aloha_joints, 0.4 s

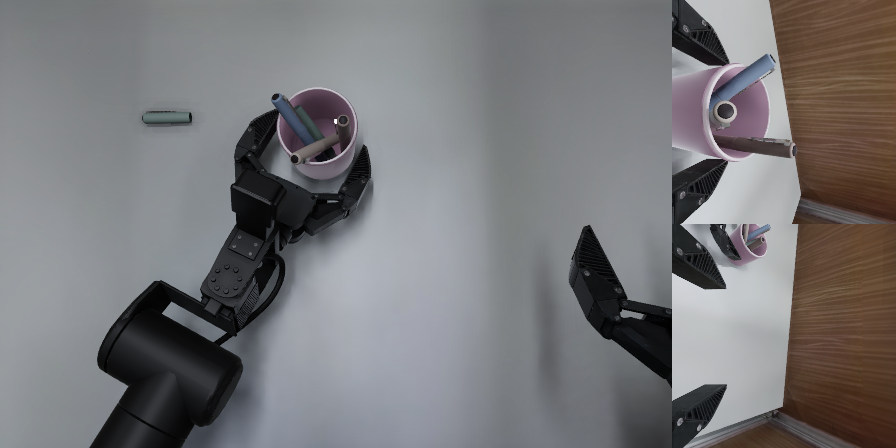R joints 25 -22 -18 -159 -57 71 -29, 378 -229 231, 82 11 -56, 14 -99 1, 108. L joints -2 17 -30 -88 14 5 3, 519 50 43, 86 -41 -30, -42 -91 0, 108. Camera 301 14 702, 14 4 -99, 0 -100 -4
[-0.035, 0.297, -0.526, -1.533, 0.247, 0.090, 0.049, 1.00, 0.441, -0.389, -0.318, -2.782, -1.001, 1.232, -0.505, 1.00]

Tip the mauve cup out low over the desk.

[-0.035, 0.297, -0.526, -1.534, 0.247, 0.090, 0.049, 0.64, 0.441, -0.389, -0.318, -2.782, -1.001, 1.232, -0.505, 1.00]
